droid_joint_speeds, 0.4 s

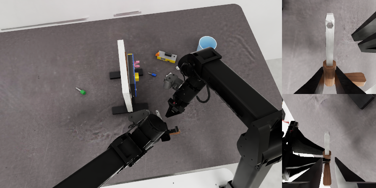R joints 14 118 97 -87 -39 -37, 295 -123 116, -40 55 -73, 53 -51 -68, 18. L joints -58 106 70 -16 4 -60, 248 -97 81, 27 -55 -79, -4 -83 56, 17. Camera 149 -6 747, 35 -4 -94, -14 -99 -1

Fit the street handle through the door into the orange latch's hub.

[0.00, 0.00, 0.00, -0.01, 0.01, 0.00, 0.79, -0.01, 0.01, 0.01, 0.00, -0.01, -0.03, 1.00]
